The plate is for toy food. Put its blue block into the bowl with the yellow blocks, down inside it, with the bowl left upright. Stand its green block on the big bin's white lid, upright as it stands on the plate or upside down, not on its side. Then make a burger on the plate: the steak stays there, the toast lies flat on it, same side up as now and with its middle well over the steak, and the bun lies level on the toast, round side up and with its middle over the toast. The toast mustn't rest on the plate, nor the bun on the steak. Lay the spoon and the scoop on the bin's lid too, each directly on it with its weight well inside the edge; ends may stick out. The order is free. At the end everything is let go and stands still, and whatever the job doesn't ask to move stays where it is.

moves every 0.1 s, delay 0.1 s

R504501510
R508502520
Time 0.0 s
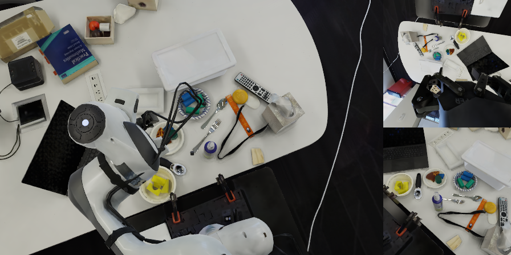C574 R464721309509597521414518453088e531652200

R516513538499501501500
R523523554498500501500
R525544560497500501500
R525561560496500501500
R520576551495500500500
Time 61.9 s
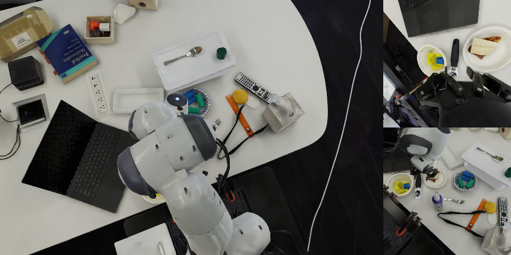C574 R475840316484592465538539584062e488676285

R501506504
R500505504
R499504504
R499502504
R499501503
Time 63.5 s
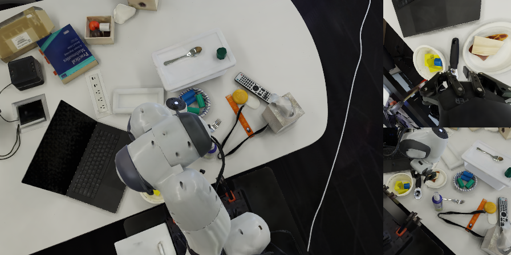C574 R475847315485593465539538584042e485681288

R492529491500497502500
R493525494500498502500
R494518498500498503500
R495512499501499503500
R496507500501499503500
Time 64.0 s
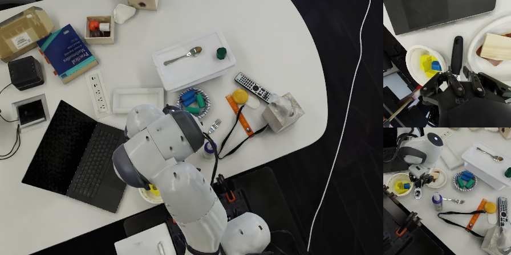C574 R473856311487593465539537584042e482688291

R496503501501499503500
R496501501501498503500
R496500501500498503500
R497500500500499503500
R497500499
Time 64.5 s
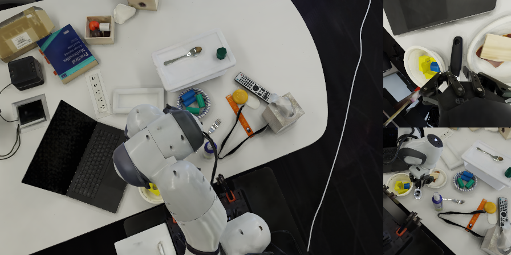C574 R473857311487593465539537585042e482689292

R498500499
hold
hold
hold
hold
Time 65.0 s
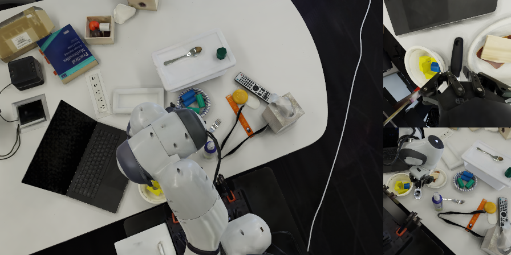C574 R472857311484592465537538585043e484689293

hold
hold
hold
hold
R500500500500500499460
R500500500500500499460
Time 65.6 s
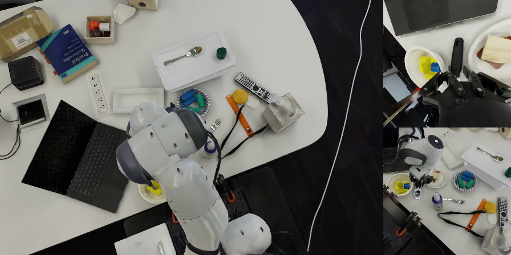C574 R472857311484592465537538585041e484689293

R500500500500500499461
R500500500500500499465
R500500500500500499465
R500500500500500499466
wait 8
R502490504
R504481507
R507461515
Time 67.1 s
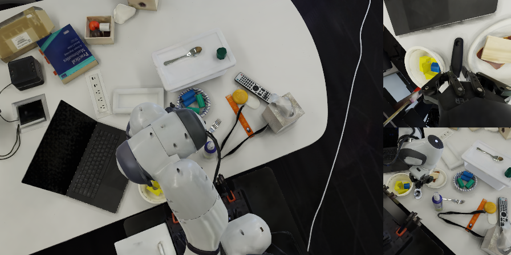C574 R472857311485593466537538585035e484688292

R509443521
R512426531499497500490
R515417536499495500490
R519418544500491500490
R520424550500487499490
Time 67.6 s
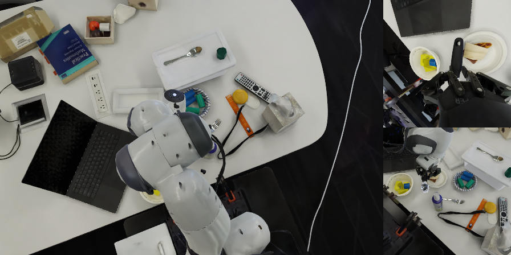C574 R476840325487594468533535588035e487679287

R521437558501483499490
R521448565502480498490
R522460571502477498490
R523468576502475498490
R526476581502474498490
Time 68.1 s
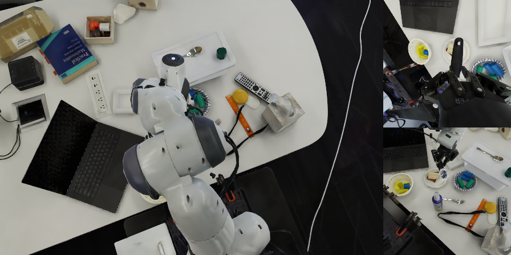C574 R481819349494596471513529595035e492672284

R528484585502473498490
R529492587502474498490
R529496589502474498490
R527501590501475498490
R525504592501477498490
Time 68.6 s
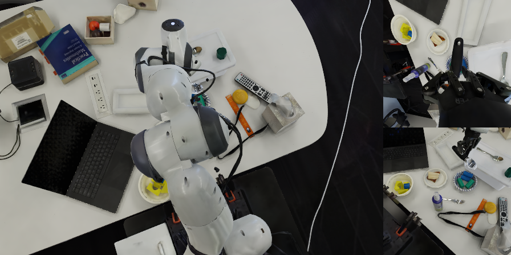C574 R489811380502598478482522596035e495682293

R522516582500481498490
R520528572500485499490
R516537549499490498490
R512541531498493498490
R509535517498496498490
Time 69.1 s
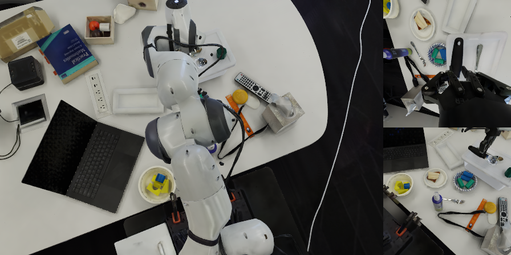C574 R494818405506598482464519591035e499703306

R507525510498497498490
R508512507498498498490
R509502506
R509497505
R510498503
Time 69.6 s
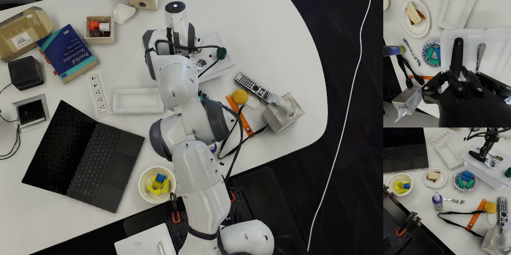C574 R493826407507598482462520590035e499714309

R510498502
R510498501
R509498501
R506499501
R502499501
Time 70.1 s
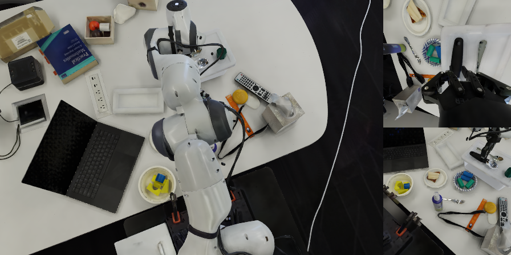C574 R496826408508598480462521590035e501715309

hold
R498500499
hold
hold
hold
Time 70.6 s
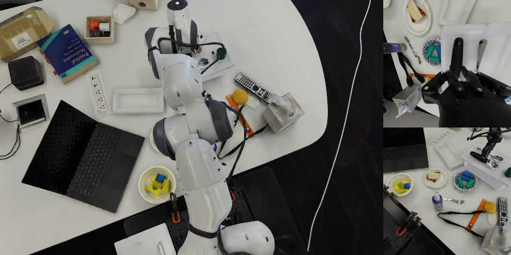C574 R496826408508598480461521590035e502716310

hold
R500500499500500500520
R500500499501500500520
R500500499500500500520
R500500499501500500513
hold
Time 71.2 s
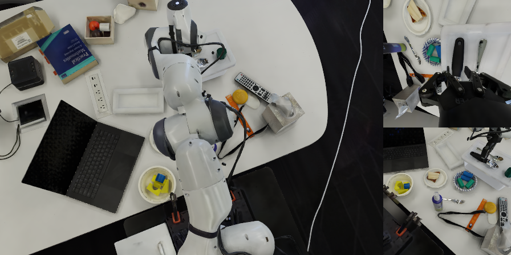C574 R496826408508598480461521590053e502716310

hold
hold
R501499498
R501499498
R501498498
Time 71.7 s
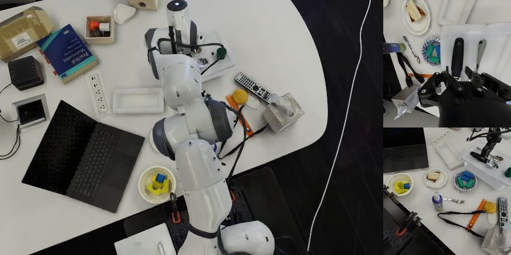C574 R496826408508598481461521590055e501715310

R501498499
hold
hold
hold
hold
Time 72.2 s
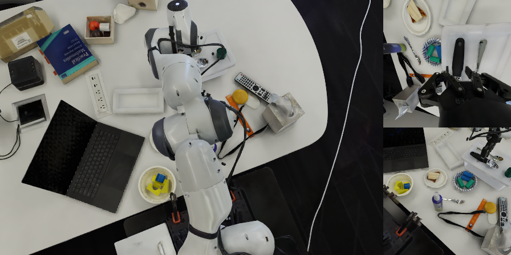C574 R496826408508598481462521590055e501714309

hold
R500490503500500500534
R499479505500500500534
R515466501500498501531
R530456495500496502522
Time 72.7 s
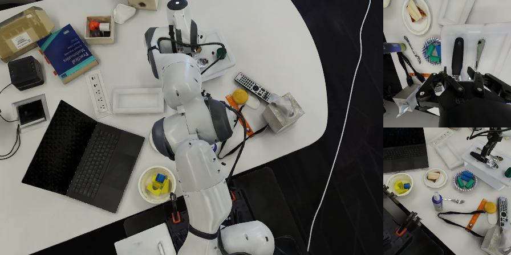C574 R496823409508598482462520590071e502712309

R555463482500491503513
R572474471501487505505
R582491463503484506500
R584502457504482507500
R580515455504480507500
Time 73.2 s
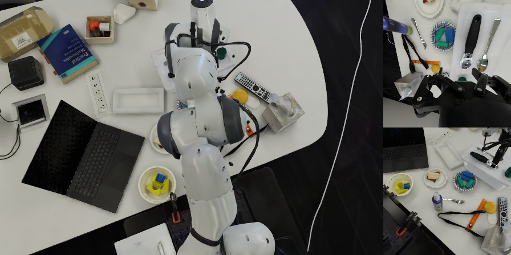C574 R519814406508599487451515586089e508697306

R574522457505479507500
R562537463505479507500
R553549470506479508500
R536561480506481507500
R524569489506484507500
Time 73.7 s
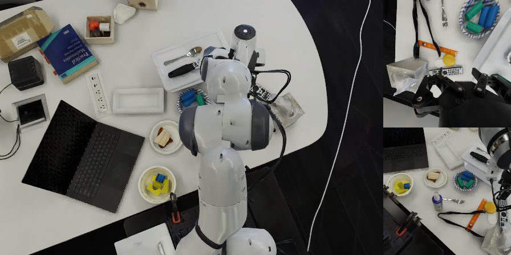C574 R549826390505600494431508572089e521689304

R511564499505488505500
R503558506504492504500
R498538511503496504500
R496521516503498504500
R497509519503499504500
